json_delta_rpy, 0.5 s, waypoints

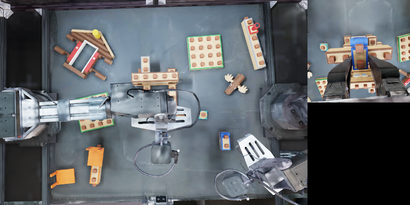R -127 -252 190, -1 0 -100, -87 -50 1, 57. L -20 -3 188, -21 -2 -98, -1 100 -1, 31. Camera -8 15 856, 7 1 -100, -3 -100 -1

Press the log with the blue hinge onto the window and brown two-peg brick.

{"right": {"position": {"x": -0.1, "y": 0.2, "z": 0.1}, "rotation": {"roll": 0.0, "pitch": -0.1, "yaw": 0.0}, "grip": 0.89}, "left": {"position": {"x": 13.8, "y": 16.7, "z": -34.8}, "rotation": {"roll": 0.7, "pitch": 0.1, "yaw": -0.3}, "grip": 0.00}}
